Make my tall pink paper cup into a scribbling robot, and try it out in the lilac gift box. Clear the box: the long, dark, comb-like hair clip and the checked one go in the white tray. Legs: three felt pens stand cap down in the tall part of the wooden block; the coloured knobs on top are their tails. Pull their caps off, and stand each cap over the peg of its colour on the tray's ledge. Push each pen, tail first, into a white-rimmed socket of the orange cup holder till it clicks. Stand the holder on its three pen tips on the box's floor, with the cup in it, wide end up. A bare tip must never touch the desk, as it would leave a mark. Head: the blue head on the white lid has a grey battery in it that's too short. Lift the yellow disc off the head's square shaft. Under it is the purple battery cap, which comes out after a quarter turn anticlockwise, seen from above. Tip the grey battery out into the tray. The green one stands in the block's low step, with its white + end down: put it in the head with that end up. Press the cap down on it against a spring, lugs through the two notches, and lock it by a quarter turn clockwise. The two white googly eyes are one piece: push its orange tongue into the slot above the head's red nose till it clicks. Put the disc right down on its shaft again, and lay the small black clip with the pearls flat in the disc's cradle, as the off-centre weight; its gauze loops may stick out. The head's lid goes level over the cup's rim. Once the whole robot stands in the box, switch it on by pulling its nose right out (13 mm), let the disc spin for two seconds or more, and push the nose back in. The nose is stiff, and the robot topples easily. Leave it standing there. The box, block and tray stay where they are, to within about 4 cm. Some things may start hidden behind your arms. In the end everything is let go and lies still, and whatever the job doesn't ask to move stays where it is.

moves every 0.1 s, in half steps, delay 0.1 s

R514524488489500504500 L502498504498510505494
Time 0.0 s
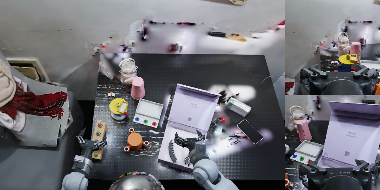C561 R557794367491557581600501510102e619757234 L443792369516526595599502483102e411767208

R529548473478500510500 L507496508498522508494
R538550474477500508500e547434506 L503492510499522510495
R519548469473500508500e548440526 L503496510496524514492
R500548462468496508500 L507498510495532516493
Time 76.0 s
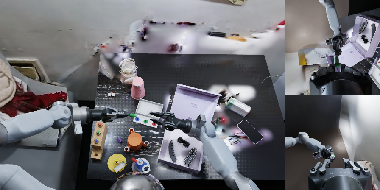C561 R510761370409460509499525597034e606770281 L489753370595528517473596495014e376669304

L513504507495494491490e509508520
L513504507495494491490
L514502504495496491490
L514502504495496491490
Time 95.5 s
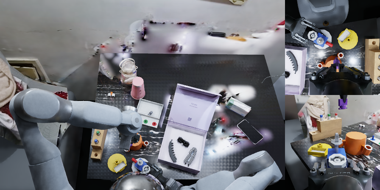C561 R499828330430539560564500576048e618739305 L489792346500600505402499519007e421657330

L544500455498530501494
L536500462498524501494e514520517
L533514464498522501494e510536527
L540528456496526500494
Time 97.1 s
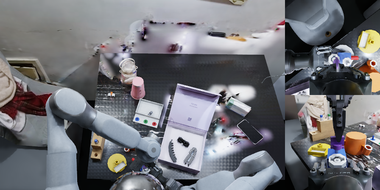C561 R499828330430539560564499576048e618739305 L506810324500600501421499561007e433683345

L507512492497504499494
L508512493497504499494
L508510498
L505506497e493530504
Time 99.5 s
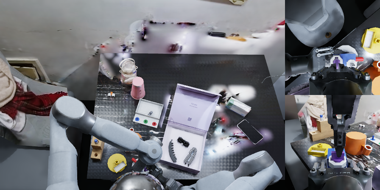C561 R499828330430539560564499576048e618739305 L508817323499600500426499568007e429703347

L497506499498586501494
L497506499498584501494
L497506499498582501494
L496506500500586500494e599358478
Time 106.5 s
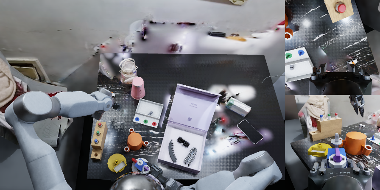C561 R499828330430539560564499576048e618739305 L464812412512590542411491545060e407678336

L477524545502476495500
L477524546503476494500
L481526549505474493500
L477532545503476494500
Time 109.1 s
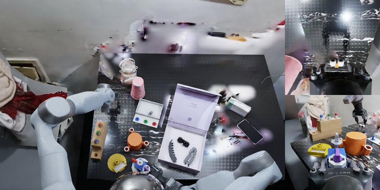C561 R499828330430539560564499576048e618739305 L454832437501587549400500501060e415704343

L502512508
L502512508
L503512510
L500510509
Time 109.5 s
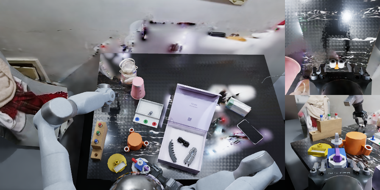C561 R499828330430539560564499576048e618739305 L454835439500587549400500500060e417707344

L501504506500500500460
L501500502500500500460
L503498501500500500460
L503500501500500500460
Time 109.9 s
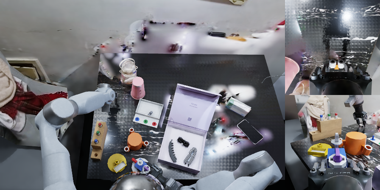C561 R499828330430539560564499576048e618739305 L454836440500587549400500500042e418708344

L503500501500500500460
L503500501500500500460
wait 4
L500474500
L500450500
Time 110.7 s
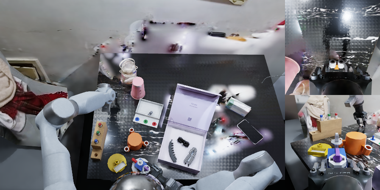C561 R499828330430539560564499576048e618739305 L455835439500587549400500500042e417707344

L508416486502512499490
L516404466500522500490
L522406445500532500490
L530414434499540498490e434428458
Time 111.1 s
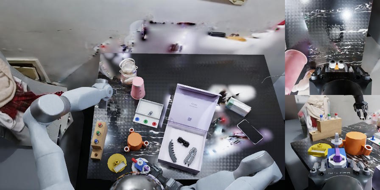C561 R499828330430539560564499576048e618739305 L456819436505587549401500510042e410695341

L528426426497542499490e434440454
L530426429499540498490
L531432428499540498490
L525440429500540500490
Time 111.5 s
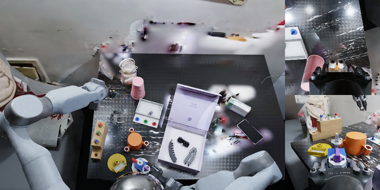C561 R499828330430539560564499576048e618739305 L461803423519587546408500539042e398682332

L526448431500540500490
L526450431499538498490
L524458432500538500490
L523464433500538500490
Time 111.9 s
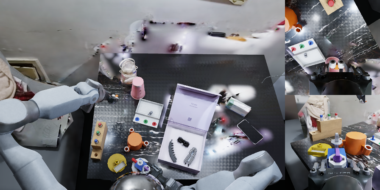C561 R499828330430539560564499576048e618739305 L467791408532587538425499566042e391673324

L516480457497524499490
L514484458498524501490
L519480447501534502490
L524482435500538500490e480492477
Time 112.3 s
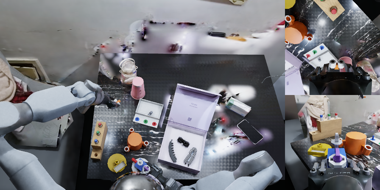C561 R499828330430539560564499576048e618739305 L471787397539587529441499581042e388670319

L523488433499538498490e482496480
L525494434499538498490
L525498436502538499490
L523508433500540500490
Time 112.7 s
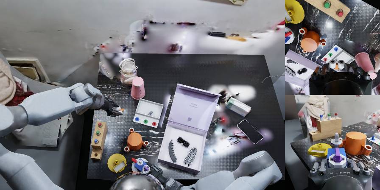C561 R499828330430539560564499576048e618739305 L475786384546587518466499594042e387668317

L523514433499540498490
L522522436500540500490
L522530431498538501490
L522536431498538501490
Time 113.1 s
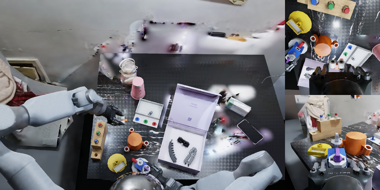C561 R499828330430539560564499576048e618739305 L480790371549587504494499600042e388668318

L521538434498538501490
L513528457498524501490e506516515
L512530459498522501490e506520515
L516538450499528498490
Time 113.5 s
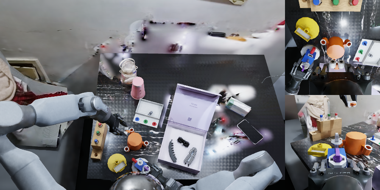C561 R499828330430539560564499576048e618739305 L483796361548588494515499599042e391671323

L515534456499524498490
L512538459500524500490
L514546454500528500490
L515544456498526501490
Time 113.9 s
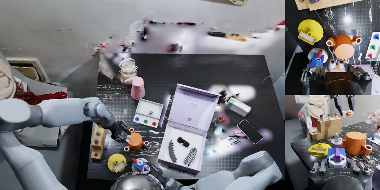C561 R499828330430539560564499576048e618739305 L486803353547587486531498595042e395674327

L513546461498524501490
L514552458500526500490
L511552458500524500490
L505528477500514500490
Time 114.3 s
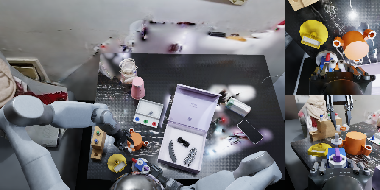C561 R499828330430539560564499576048e618739305 L488814344543587477548499588042e401679333

L505524484500512500490
L507528483500512500490
L506530478500512500490
L505522484500510500490
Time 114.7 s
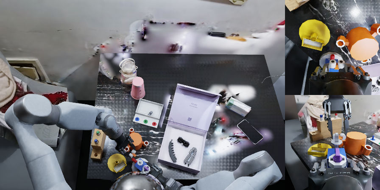C561 R499828330430539560564499576048e618739305 L490819340541587474556499583042e405682336

L504518486500508500490
L501516490500506500490
L502512492500506500490
L502512492500506500490
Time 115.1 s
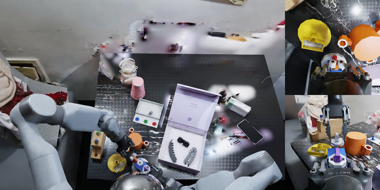C561 R499828330430539560564499576048e618739305 L490823337539587471561499580042e408685338

L502512492500506500490
L502512492500506500490
L502508495
hold
